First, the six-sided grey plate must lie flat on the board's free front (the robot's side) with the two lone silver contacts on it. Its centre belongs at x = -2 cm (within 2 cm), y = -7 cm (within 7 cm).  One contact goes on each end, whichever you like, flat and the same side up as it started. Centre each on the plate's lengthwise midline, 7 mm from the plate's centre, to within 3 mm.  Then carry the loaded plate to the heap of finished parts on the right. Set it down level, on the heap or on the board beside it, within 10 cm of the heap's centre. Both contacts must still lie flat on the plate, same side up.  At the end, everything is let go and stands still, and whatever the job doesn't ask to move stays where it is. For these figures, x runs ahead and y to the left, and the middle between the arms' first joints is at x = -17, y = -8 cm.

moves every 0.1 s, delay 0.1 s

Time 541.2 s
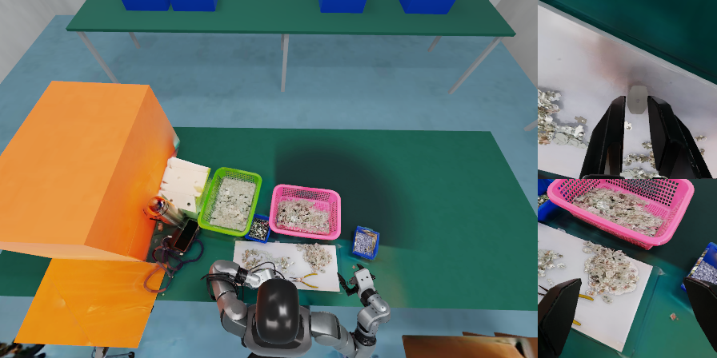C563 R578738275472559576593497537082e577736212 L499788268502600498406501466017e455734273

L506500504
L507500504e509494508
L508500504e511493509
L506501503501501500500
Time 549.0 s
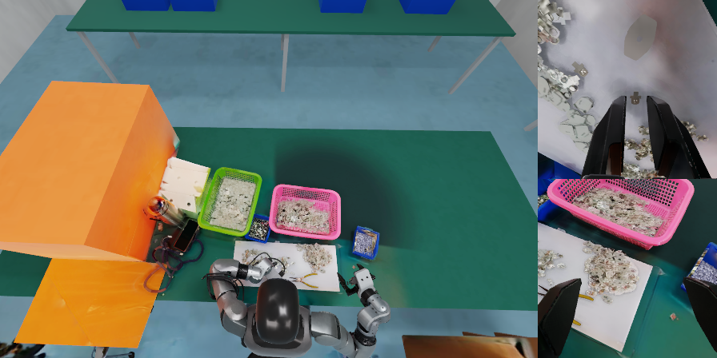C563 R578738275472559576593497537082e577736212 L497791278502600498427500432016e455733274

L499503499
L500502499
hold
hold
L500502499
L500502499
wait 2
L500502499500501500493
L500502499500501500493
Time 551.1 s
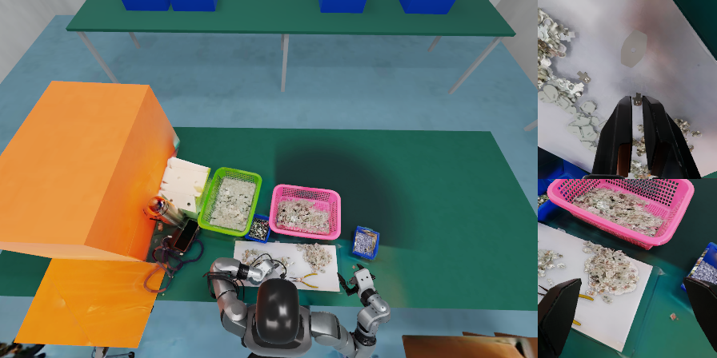C563 R578738275472559576593497537082e577736212 L499788275502600498423500436008e456732275

L506497494501506501500
L505498495501506500500
L505499495501506500500
L506499495501506500500
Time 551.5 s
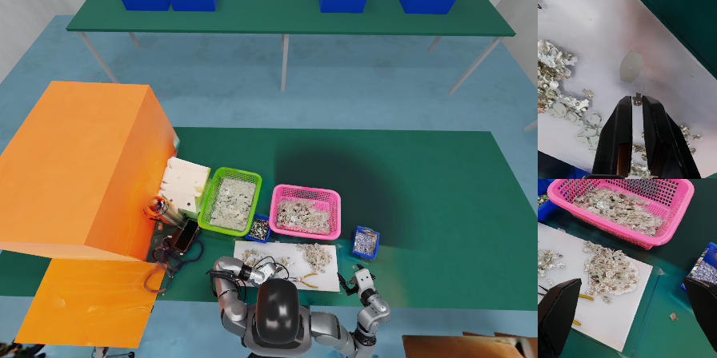C563 R578738275472559576593497537082e577736212 L501787273501600498419500441008e458732276

L506499494501506500500
L505499495501505500500
L503499498501504500500
L503500499501504500500
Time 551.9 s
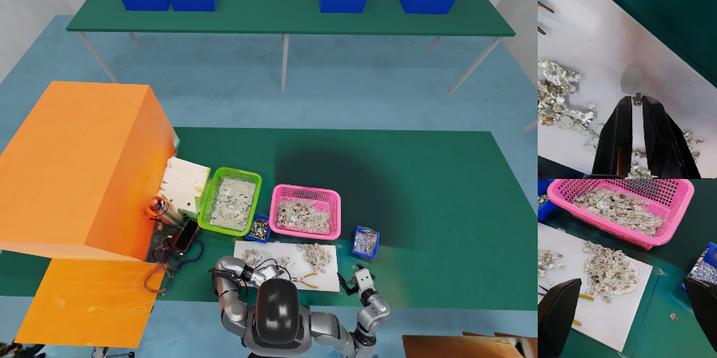C563 R578738275472559576593497537082e577736212 L503787270502600498415500447008e461732276

L503501498501505500500
L503501497501506500500e506496504
L503501498501506501500e506495504
L503502496500505501500
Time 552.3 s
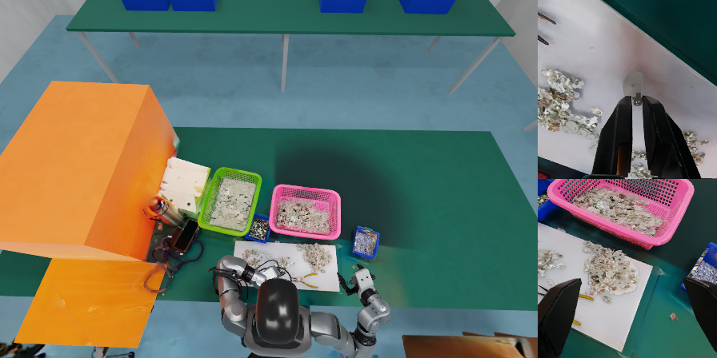C563 R578738275472559576593497537082e577736212 L504787270502600499413501451008e462732277

L503502495499504501500
L502502498500505500500
L502503498500507500500
L502504498500509500500
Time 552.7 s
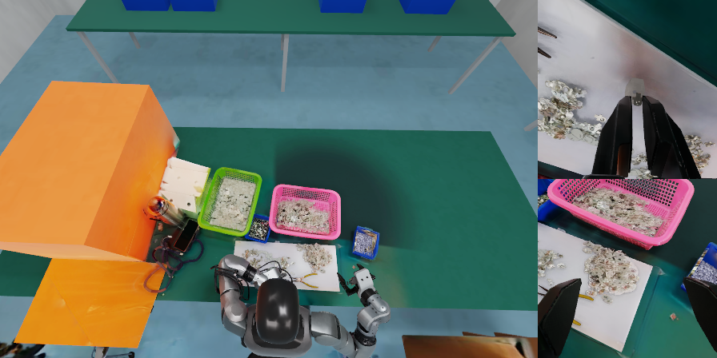C563 R578738275472559576593497537082e577736212 L505788269501600498410500456008e463731278

L501503498500507500500
L501503498500507500500
L501503499501507500500
L500503500501505501500
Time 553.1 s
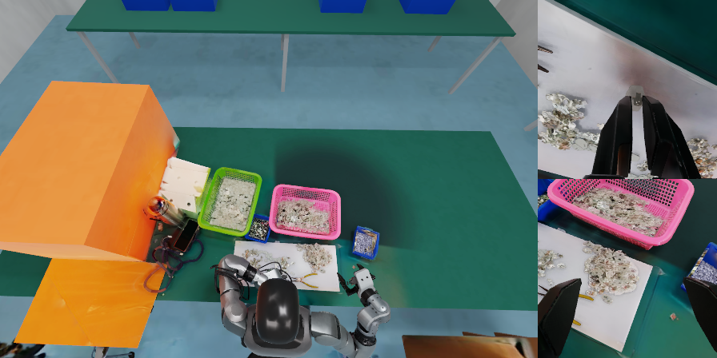C563 R578738275472559576593497537082e577736212 L505789268501600498407500463008e464731278

L500503500
L501502501
L501501502
hold
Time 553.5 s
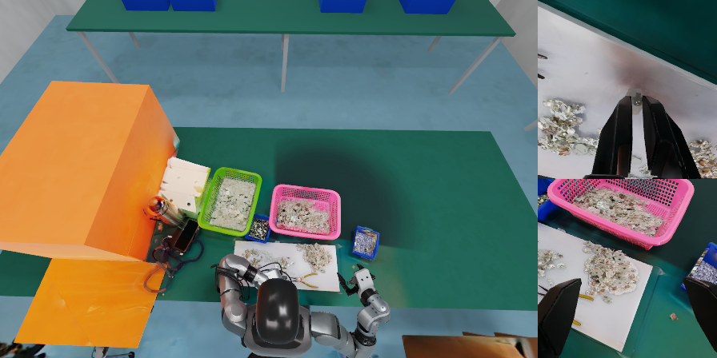C563 R578738275472559576593497537082e577736212 L505790267500600498406499465008e464731278

hold
hold
L501501501
L501501502
L501501502
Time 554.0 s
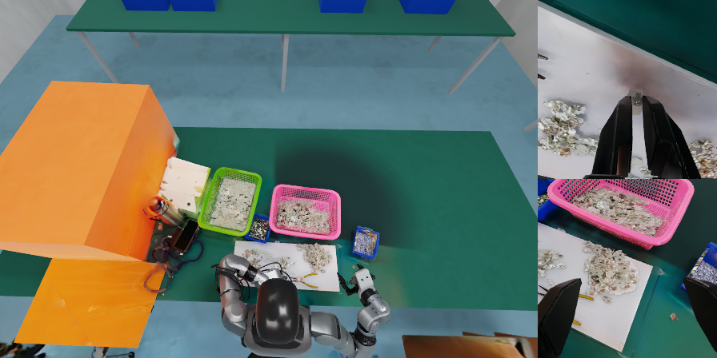C563 R578738275472559576593497537082e577736212 L505790268500600498406499466008e464731278

L501501501
hold
L501501500
hold
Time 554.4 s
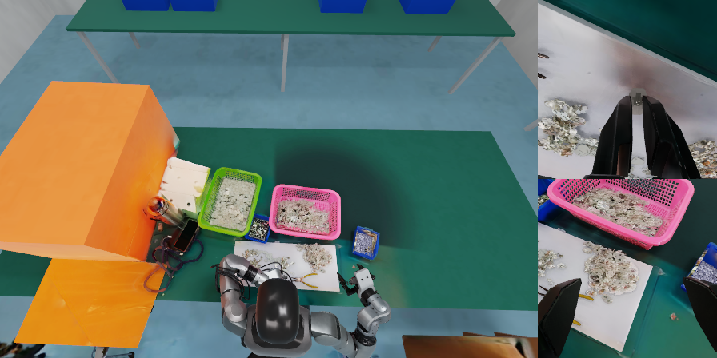C563 R578738275472559576593497537082e577736212 L506790268500600498406500466008e464731278

hold
hold
hold
L500500499500500500511
L500500499500500500511
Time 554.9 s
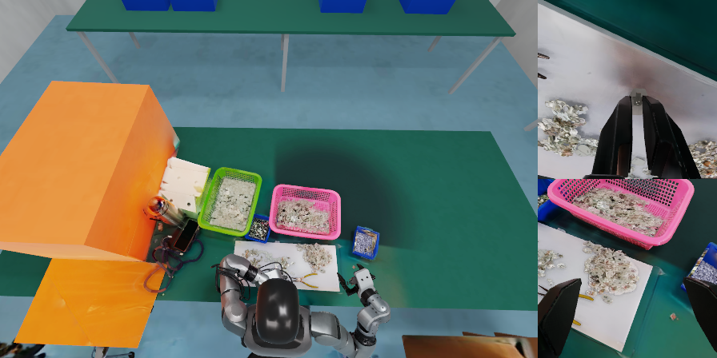C563 R578738275472559576593497537082e577736212 L506790268500600498406500466010e465731278

L500500500500500500507
hold
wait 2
L500494503500502500500
L501488507500505500500
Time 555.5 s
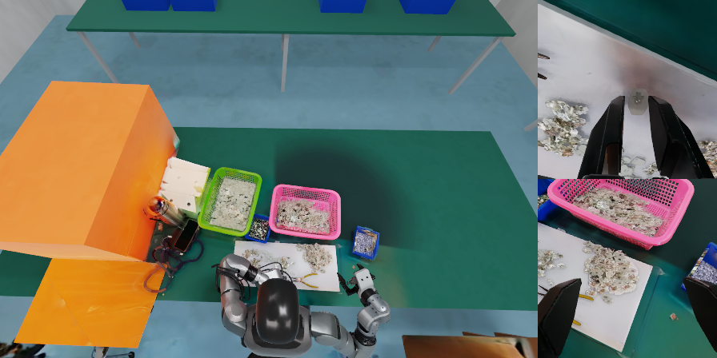C563 R578738275472559576593497537082e577736212 L506790268500600499406500467018e465731278

L502487510499508500500
L503491510498509500500
L502494510499509500500
L502495509499507500500
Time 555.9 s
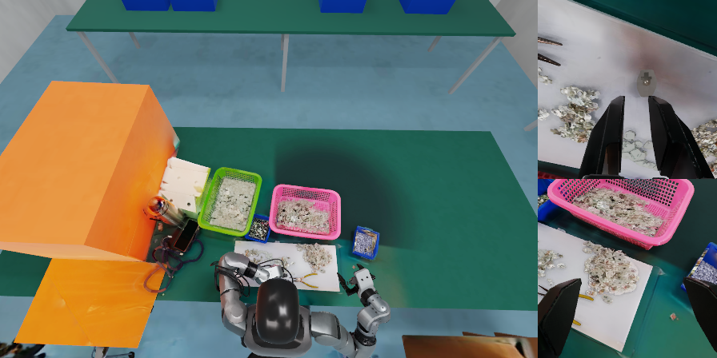C563 R578738275472559576593497537082e577736212 L507787272501600499403501475018e464727279

L502497508499506500500
L502498509499506500500
L502499509500506500500
L502499508500506500500
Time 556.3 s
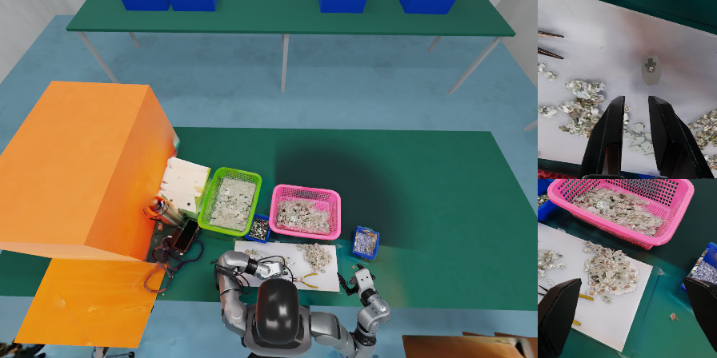C563 R578738275472559576593497537082e577736212 L507786275500600498401500484018e464725280

L502499508500505500500
L502498506500503500500
L501499505500503499500
L502499505499504499500
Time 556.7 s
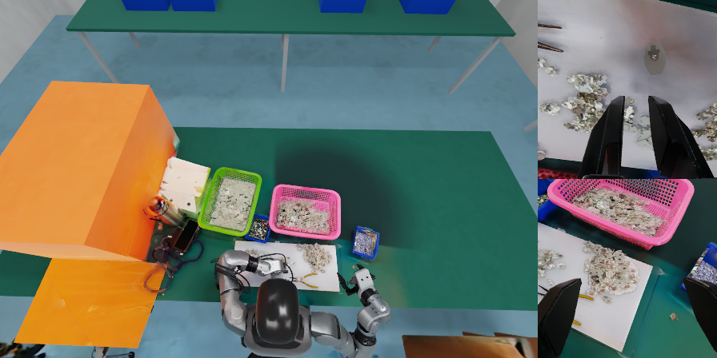C563 R578738275472559576593497537082e577736212 L508787277500600499401500489018e464724280

L502500506500505500500
L502500506500505500500
L501500506500506500500
L501500506500505500500
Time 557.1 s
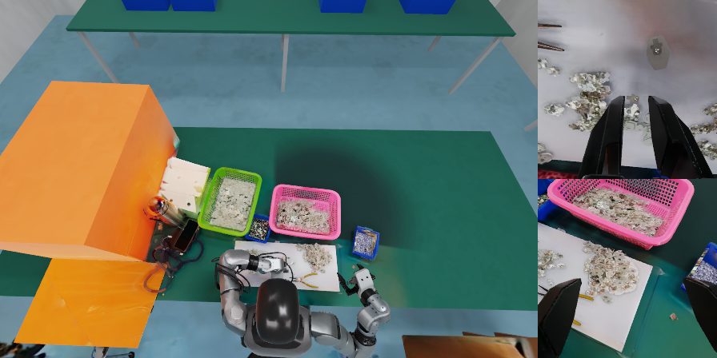C563 R578738275472559576593497537082e577736212 L508787278500600498400500496018e465724281

L501501506500506500500
L501501505500507500500
L501502505500509500500
L501501504500507500500
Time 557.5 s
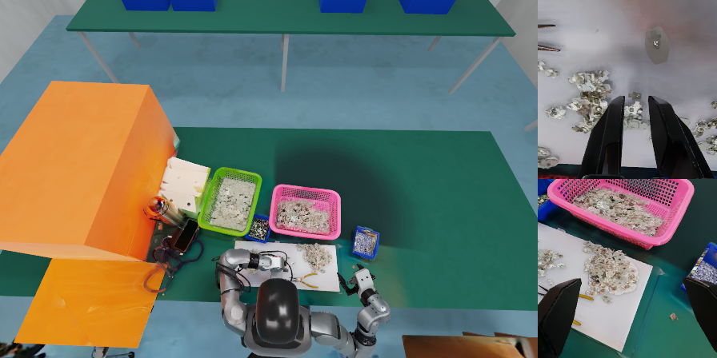C563 R578738275472559576593497537082e577736212 L509788279500600497400500504018e466723281

L500502504500506500500
L500502504501506500500
L501501503501504500500
L501499503
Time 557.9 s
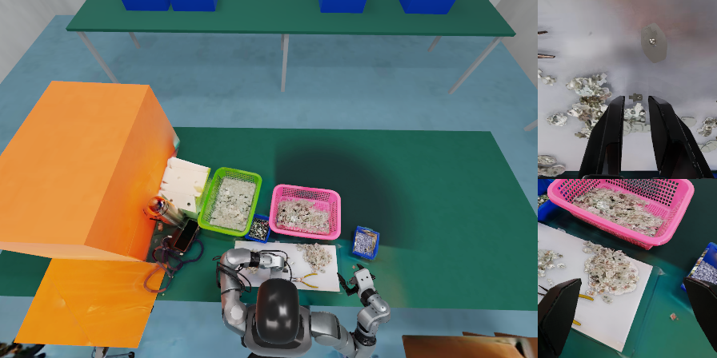C563 R578738275472559576593497537082e577736212 L509789280500600497401500511018e466723281

L501498503
L500498503
L500498503
L500498503
L500498503
L500498503
L500498503
L500498503
L501499502
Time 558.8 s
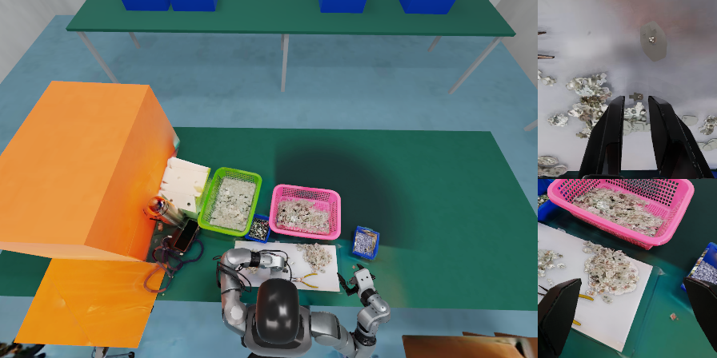C563 R578738275472559576593497537082e577736212 L509789280500600497401500513018e467723281

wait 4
L500501500500499500500
L499503501500497500500
L499504501500496500500
L499505500
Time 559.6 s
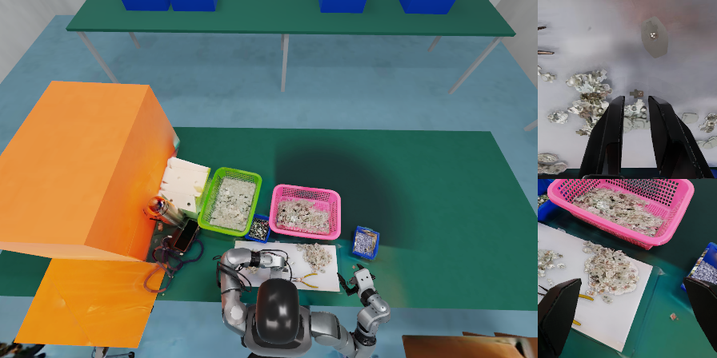C563 R578738275472559576593497537082e577736212 L509789281500600498401500511018e467723281

L499506498
L499507498
L499506499
L499506499
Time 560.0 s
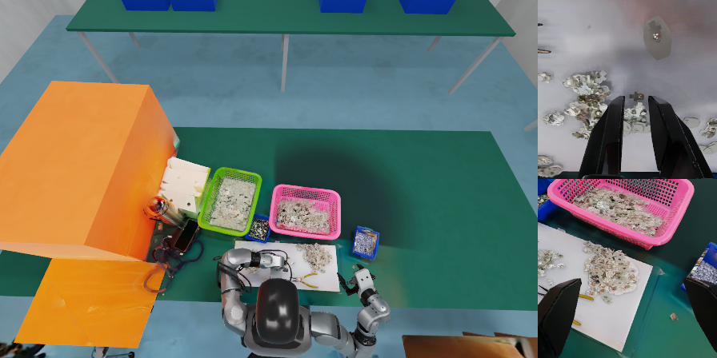C563 R578738275472559576593497537082e577736212 L509790281500600498400500509018e467723281

L499505498
L499505498
L499504499
L499503498
